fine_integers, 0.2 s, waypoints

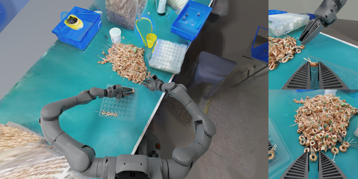R 636 -83 40, 50 50 -71, 70 -71 0, 26. L 549 23 33, 29 -82 -50, -94 -34 0, 22. Camera 51 5 1143, 42 0 -91, 3 -100 1
63646,-8281,4019,-24632,-10096,-10213,2638,54937,2318,3256,18893,-13302,10960,2156

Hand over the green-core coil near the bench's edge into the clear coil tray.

63743,-8086,3494,-24646,-10056,-10229,2765,54922,2274,3358,18897,-13293,10959,3770
